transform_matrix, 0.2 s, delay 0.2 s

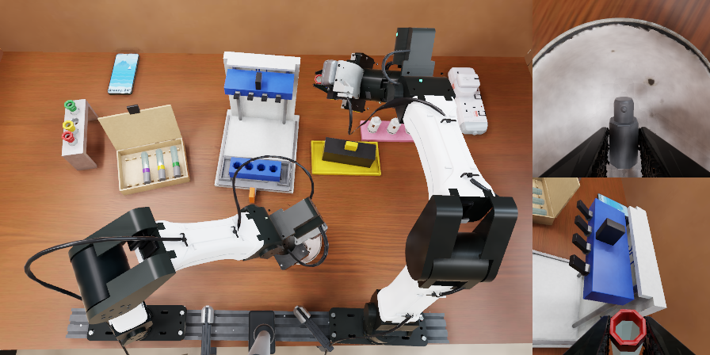R 444 -122 282, 43 80 -41, 81 -15 56, 17. L 171 -76 41, 15 -30 -94, -86 -51 2, 16. Camera -44 -21 886, 41 1 -91, 1 -100 0
right matrix: -0.386 0.815 0.432 0.444 0.577 -0.152 0.802 -0.122 0.720 0.559 -0.412 0.282; gripper: 0.017
left matrix: 0.483 -0.863 0.151 0.171 -0.809 -0.506 -0.299 -0.076 0.334 0.022 -0.942 0.041; gripper: 0.016

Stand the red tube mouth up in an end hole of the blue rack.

right matrix: -0.387 0.814 0.433 0.444 0.577 -0.152 0.802 -0.122 0.719 0.561 -0.411 0.283; gripper: 0.000
left matrix: 0.492 -0.854 0.171 0.177 -0.801 -0.521 -0.296 -0.077 0.342 0.009 -0.940 0.042; gripper: 0.028
